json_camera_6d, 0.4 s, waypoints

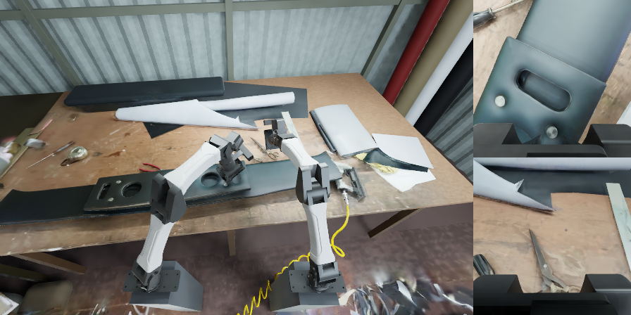R 179 -59 1071, -13 -13 98, 98 -15 11, 26. L -49 103 883, 20 50 84, 56 64 -52, 30. Camera 872, 0 -63 -77
{"right": {"position": [0.179, -0.059, 1.071], "rotation": [-0.131, -0.980, -0.147, 0.983, -0.147, 0.111], "gripper": 0.026}, "left": {"position": [-0.049, 0.103, 0.883], "rotation": [0.800, -0.581, 0.150, 0.564, 0.643, -0.518], "gripper": 0.030}}

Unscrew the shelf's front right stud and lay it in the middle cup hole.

{"right": {"position": [0.178, -0.023, 1.105], "rotation": [-0.147, -0.987, -0.066, 0.982, -0.154, 0.113], "gripper": 0.026}, "left": {"position": [-0.048, 0.117, 0.902], "rotation": [0.808, -0.555, 0.198, 0.564, 0.630, -0.533], "gripper": 0.030}}
